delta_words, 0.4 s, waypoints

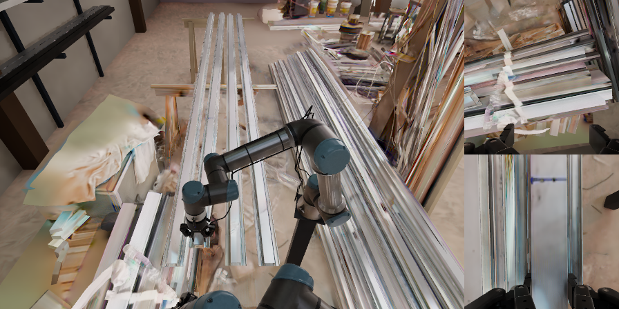R -130 986 579, 0 100 0, 100 0 0, 42. L -154 745 189, -45 88 15, -30 1 -95, 88. Camera 1920, 0 67 75, 100 -1 0

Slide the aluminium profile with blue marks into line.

R right 3 near 12 ccw 1 close 41
